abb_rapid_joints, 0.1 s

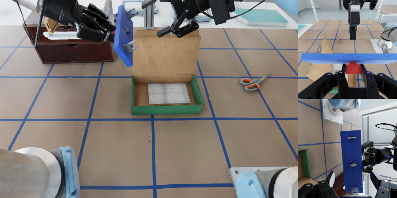R joints 94 -105 120 -112 -31 -172, 367 13 361, 0 86 -50, 1 50 86, 80. L joints -74 -71 -121 -101 35 117, 370 106 319, 1 -85 -52, -100 -1 0, 36. Camera -78 32 577, 65 -3 -76, -2 -100 2
T_ROB_R: MoveAbsJ [93.9,-105.1,120.0,-112.3,-30.9,-171.7], vmax, fine, tool0;
T_ROB_R: g_MoveTo 79.6;
T_ROB_L: MoveAbsJ [-74.2,-71.4,-120.5,-100.7,34.6,116.7], vmax, fine, tool0;
T_ROB_L: g_MoveTo 36.0;

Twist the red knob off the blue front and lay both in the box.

T_ROB_R: MoveAbsJ [93.7,-104.9,119.5,-111.1,-30.3,-173.4], vmax, fine, tool0;
T_ROB_R: g_MoveTo 79.9;
T_ROB_L: MoveAbsJ [-74.4,-71.6,-120.8,-100.8,34.5,117.7], vmax, fine, tool0;
T_ROB_L: g_MoveTo 0.2;
